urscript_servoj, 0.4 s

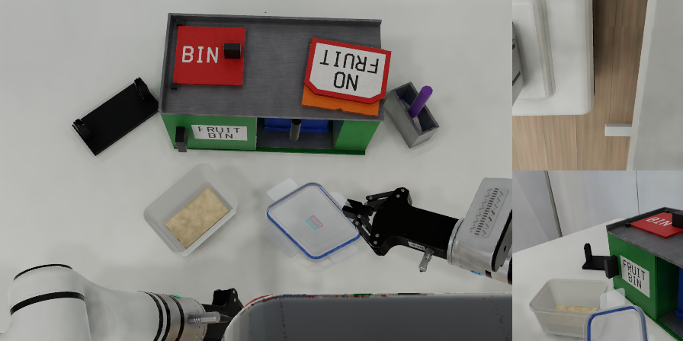R joints 13 75 23 93 16 16 -153, 275 -84 115, 41 76 -50, 84 -53 -10, 5. L joints -18 -88 -27 -118 -41 51 17, 133 55 64, 1 -48 -87, 100 1 0, 0. Camera 101 44 791, 32 -1 -95, -2 -100 0
servoj([0.2215, 1.3160, 0.4007, 1.6146, 0.2824, 0.2833, -2.6669]) # right
rq_move(232) # right
servoj([-0.3191, -1.5290, -0.4714, -2.0520, -0.7192, 0.8859, 0.2929]) # left
rq_move(255) # left

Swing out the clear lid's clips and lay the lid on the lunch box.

servoj([0.0379, 1.4121, 0.5324, 1.6436, 0.0066, 0.3078, -3.0803]) # right
rq_move(255) # right
servoj([-0.3191, -1.5290, -0.4710, -2.0510, -0.7182, 0.8840, 0.2929]) # left
